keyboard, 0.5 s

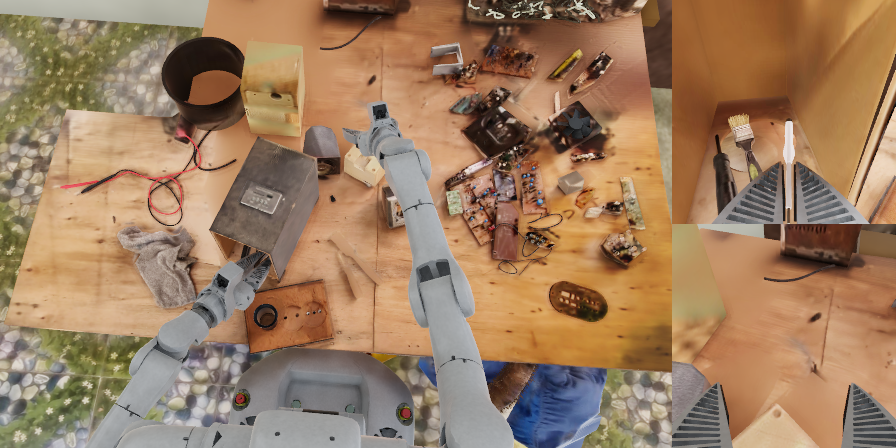R 97 1292 779, -13 73 67, 97 -3 22, 118. L -158 1337 436, 48 50 72, 83 0 -55, 9. Camera 1407, 1 93 36, 100 -1 0

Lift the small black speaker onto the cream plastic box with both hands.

R> z2 L> f1 z13
